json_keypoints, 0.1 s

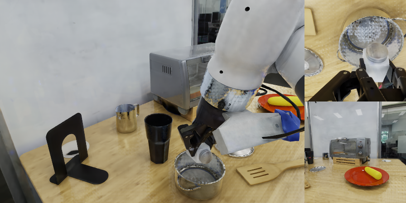R 526 236 102, 32 -12 -94, 36 93 0, 36. Camera 299 560 396, 71 -58 -41, -64 -77 -2
{"arm": {"points": [487.7, 250.8, 215.1, 515.8, 210.0, 102.3, 535.9, 261.9, 102.2]}}

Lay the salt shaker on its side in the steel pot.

{"arm": {"points": [486.6, 250.1, 202.8, 521.3, 226.3, 90.0, 528.5, 244.9, 90.0]}}
